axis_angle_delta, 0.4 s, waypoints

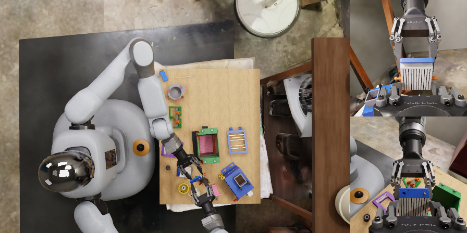R 452 -157 280, -19 78 -59, 89 40 24, 54. L 456 -149 249, 46 -83 -32, -88 -40 -24, 54. Camera 343 132 1992, 2 1 -100, 99 -12 2

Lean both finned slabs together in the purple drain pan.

right position: -0.1 0.0 -0.1; rotation: -0.64 0.08 0.77 0.7; gripper: 6.6
left gripper: 1.3
